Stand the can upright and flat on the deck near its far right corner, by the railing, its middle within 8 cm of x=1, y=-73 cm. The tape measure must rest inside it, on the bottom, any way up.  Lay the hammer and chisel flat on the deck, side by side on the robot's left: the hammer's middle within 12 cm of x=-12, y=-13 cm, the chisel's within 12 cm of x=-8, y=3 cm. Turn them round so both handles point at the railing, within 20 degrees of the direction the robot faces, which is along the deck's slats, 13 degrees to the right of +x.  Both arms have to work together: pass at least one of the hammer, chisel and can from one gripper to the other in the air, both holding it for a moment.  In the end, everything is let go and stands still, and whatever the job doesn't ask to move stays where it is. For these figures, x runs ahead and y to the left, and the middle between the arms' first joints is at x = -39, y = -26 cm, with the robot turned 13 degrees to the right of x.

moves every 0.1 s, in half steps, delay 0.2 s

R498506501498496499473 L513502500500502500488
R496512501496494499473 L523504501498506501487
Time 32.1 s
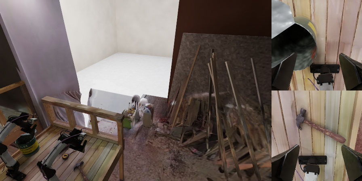C527 R373768472519587545594497466087 L220770530515589542594501465087

R492526500491484498484 L549510504496510499492
R488538501486476496500 L573516506494514500500
R488534503486476496500 L569514509494510500500
R488530503488472493500 L570510511496508499500
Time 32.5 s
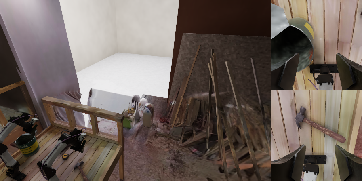C527 R372771471516590542595497470061 L227772529518590539591500458075

R490532503488472493500 L571504514498506501500
R490542501484468494500 L582500515500506500500
R494532502488474493500 L565496514
R494530502488474493500 L563500515502502499500
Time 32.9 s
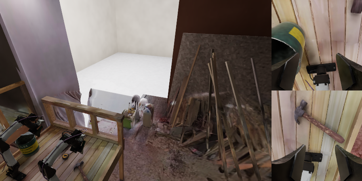C527 R369777471511592537598494483061 L240776529520593532587498450075

R492536502488472493500 L567500514500500500500
R490544501483468492500 L580504516500504500500
R494534500486474494500 L564504512
R496532501488474493500 L557516510497498503500
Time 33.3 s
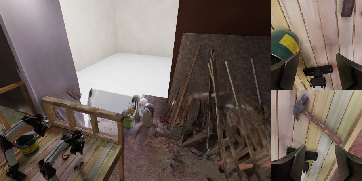C527 R367782472508594532600493497061 L252778531522593529584497446075

R496538501485472492500 L560520511497498503500
R492548500481468493500 L572528512495498504500
R496536499486474494500 L554522507
R498534499486474494500 L547530509495496504500
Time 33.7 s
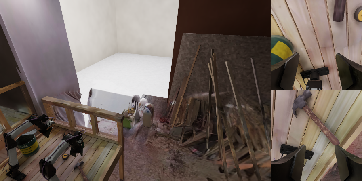C527 R366787472505596528599492510061 L262783531521595524582496443075

R497536497486472494500 L545536510495494506500
R491544497482468495500 L558548512493496506500
R493536498484474494500 L551542510495496506500
R495536497484474494500 L549546510493496506500
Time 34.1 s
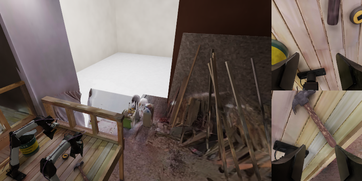C527 R364792472503597523597492523061 L269790531518597519582496443075

R495538497484472494500 L549544510493494506500
R492546494480468496500 L558552512493494506500
R494538493482472497500 L546544507493496506500
R494538493482470497500 L543550506492496509500
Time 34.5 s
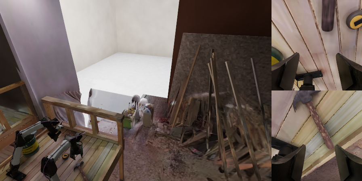C527 R363798473501599517593492536061 L277799532515598513582495443075

R492542494482468497500 L543552506493494511500
R489546493480466496500 L543554504491494511500
R489556491478464496500 L534568496486494517500
R491558492480464496500 L521566494486494517500
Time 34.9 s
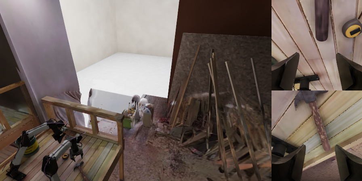C527 R361803473500599511587495549061 L286808534512599510582496443075

R495546491482470497500 L505550490488494516500
R498544492487476498500 L494534487488496516500
R500542494489482497500 L490520488492496515500
R499542490489486497500 L490518486491498513500
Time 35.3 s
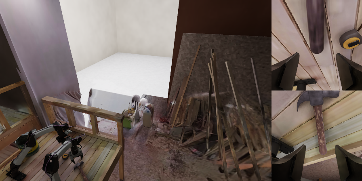C527 R360811473499600505579498561061 L290818535508600505583496444075

R499536490491488497500 L484518482490498515500
R501530489491492497500 L484516482490498515500
R501526489493494498500 L484512482492498515500
R501524489493494498500 L484510482491498513500
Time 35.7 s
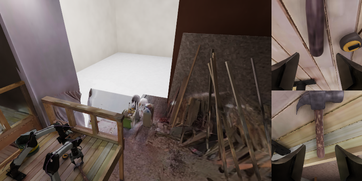C527 R360816473499600503577499564061 L290820535507600504583497444075

R500526487491496498500 L483506484493498512500
R500522487491496498500 L483506484493498512500
R500520487491496498500 L483506484493498512500
R500518485491496498500 L483506484493498512500
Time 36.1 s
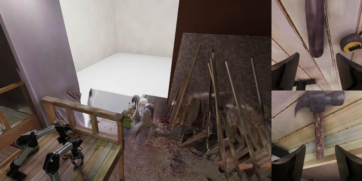C527 R360819474499600504576498564061 L291821535506600504583497444075

R499514484491496498500 L483506484493498512500
R499512484491496498500 L485504486493498511500
R499510484491496498500 L488502487494498508500
R499508484489496499500 L493498492497498505500
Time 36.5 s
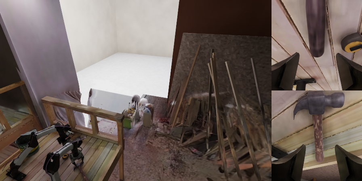C527 R360820474499600504576498564061 L289822534503600502583499445075

R499506484489496499500 L494498493
R499506482489496499500 L496498495
R499506484489496499500 L497498497
R499506484491496498500 L495498497
